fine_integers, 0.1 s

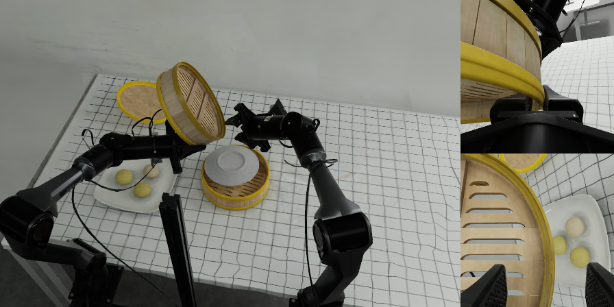R 334 -29 326, 39 72 -57, -18 -55 -81, 45. L 273 50 314, 45 -86 -24, -88 -37 -31, 12. Camera -411 -153 1137, 63 11 -77, 18 -98 0
33445,-2880,32572,-21605,4351,-3424,4457,27257,4993,31432,16441,-14072,15708,1163

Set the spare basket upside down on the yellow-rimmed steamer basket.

34360,-256,30456,-21877,3939,-2690,3868,27261,4995,31437,16439,-14074,15710,0
